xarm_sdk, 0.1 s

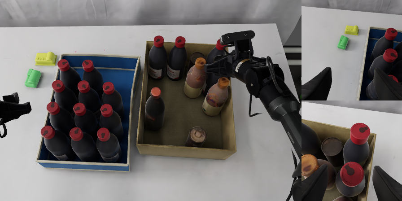R 458 -234 220, 72 9 -69, 13 -99 0, 54. L 295 335 302, 76 10 -65, 12 -99 0, 54. Camera -3 0 865, 46 -2 -89, -2 -100 1
right.set_servo_cartesian([458.1, -233.7, 220.2, -179.9, -46.7, 7.3])
right.set_gripper_position(460)
left.set_servo_cartesian([294.6, 334.8, 302.0, -179.7, -49.7, 6.9])
left.set_gripper_position(457)

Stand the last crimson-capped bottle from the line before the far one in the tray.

right.set_servo_cartesian([462.2, -233.7, 207.9, -179.9, -46.6, 7.1])
right.set_gripper_position(457)
left.set_servo_cartesian([294.5, 334.7, 302.1, -179.7, -49.7, 6.9])
left.set_gripper_position(464)
